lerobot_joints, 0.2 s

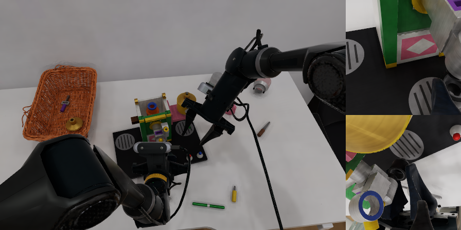R joints 14 128 -84 36 60 17, 351 -100 140, -23 48 -84, -48 -81 -33, 47. L joints -60 144 -62 -59 -54 9, 346 -11 66, 84 -12 -53, -12 -99 2, 27. Camera 8 -5 695, 60 -7 -80, -11 -99 0
{"right_j1.pos": 14.3, "right_j2.pos": 128.5, "right_j3.pos": -83.9, "right_j4.pos": 36.3, "right_j5.pos": 59.9, "right_j6.pos": 17.0, "right_grip.pos": 48, "left_j1.pos": -60.1, "left_j2.pos": 143.9, "left_j3.pos": -62.5, "left_j4.pos": -59.0, "left_j5.pos": -54.3, "left_j6.pos": 9.1, "left_grip.pos": 27}

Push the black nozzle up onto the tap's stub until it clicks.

{"right_j1.pos": 14.4, "right_j2.pos": 128.6, "right_j3.pos": -83.8, "right_j4.pos": 36.8, "right_j5.pos": 60.7, "right_j6.pos": 17.1, "right_grip.pos": 46, "left_j1.pos": -60.4, "left_j2.pos": 145.9, "left_j3.pos": -64.5, "left_j4.pos": -60.4, "left_j5.pos": -58.5, "left_j6.pos": 12.2, "left_grip.pos": 0}
